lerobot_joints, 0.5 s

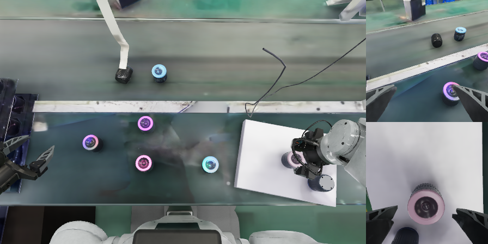R joints -100 69 56 -128 70 -2 34, 235 -388 135, 0 1 -100, 94 -34 0, 78. L joints 140 -60 -168 -129 -29 46 -68, 256 417 204, 76 -27 -59, -35 -94 -3, 79. Camera 150 -7 847, 27 0 -96, 1 -100 0
{"right_j1.pos": -99.8, "right_j2.pos": 69.3, "right_j3.pos": 56.5, "right_j4.pos": -128.1, "right_j5.pos": 69.9, "right_j6.pos": -2.4, "right_j7.pos": 33.9, "right_grip.pos": 99, "left_j1.pos": 140.2, "left_j2.pos": -60.5, "left_j3.pos": -167.9, "left_j4.pos": -128.6, "left_j5.pos": -28.9, "left_j6.pos": 46.0, "left_j7.pos": -67.9, "left_grip.pos": 100}

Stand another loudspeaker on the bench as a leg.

{"right_j1.pos": -109.6, "right_j2.pos": 62.5, "right_j3.pos": 58.0, "right_j4.pos": -127.4, "right_j5.pos": 67.6, "right_j6.pos": 0.3, "right_j7.pos": 23.5, "right_grip.pos": 100, "left_j1.pos": 140.2, "left_j2.pos": -60.5, "left_j3.pos": -167.9, "left_j4.pos": -128.6, "left_j5.pos": -28.9, "left_j6.pos": 46.0, "left_j7.pos": -67.9, "left_grip.pos": 100}
